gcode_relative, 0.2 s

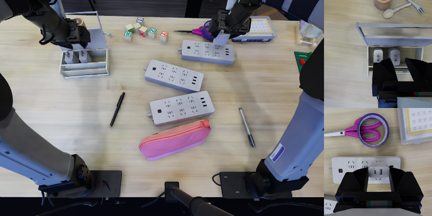R 515 -197 92, 45 -7 -89, -10 -99 2, 48. L 440 330 100, 43 6 -90, 13 -99 -1, 41. Camera 16 41 522, 40 -2 -91, 1 -100 3

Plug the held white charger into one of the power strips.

T1 G91 G1 X-0.9 Y0.2 Z-0.5 A0.1 B0.0 C-0.1 S29.7
T2 G91 G1 X0.0 Y0.0 Z0.0 A0.0 B0.0 C0.0 S40.5
